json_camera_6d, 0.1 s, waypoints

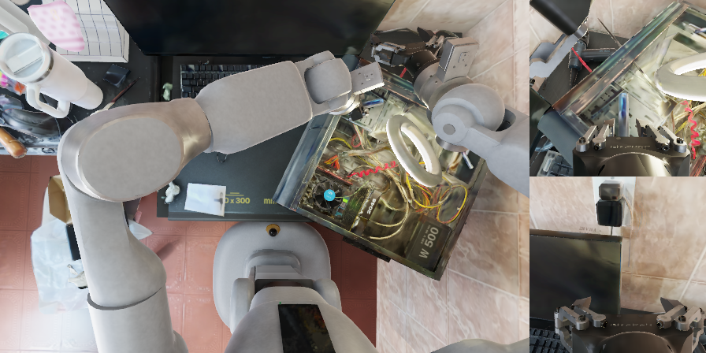R 285 -321 685, -12 -76 63, 99 -14 2, 102. L 252 -181 784, 53 -9 84, 25 97 -6, 33. Camera 971, 2 -5 -100
{"right": {"position": [0.285, -0.321, 0.685], "rotation": [-0.074, -0.630, -0.773, 0.990, -0.139, 0.019], "gripper": 0.102}, "left": {"position": [0.252, -0.181, 0.784], "rotation": [0.812, -0.237, -0.533, 0.245, 0.968, -0.056], "gripper": 0.033}}

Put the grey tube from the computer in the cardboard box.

{"right": {"position": [0.285, -0.321, 0.685], "rotation": [-0.074, -0.630, -0.773, 0.990, -0.139, 0.019], "gripper": 0.102}, "left": {"position": [0.258, -0.182, 0.794], "rotation": [0.813, -0.241, -0.530, 0.255, 0.966, -0.049], "gripper": 0.034}}
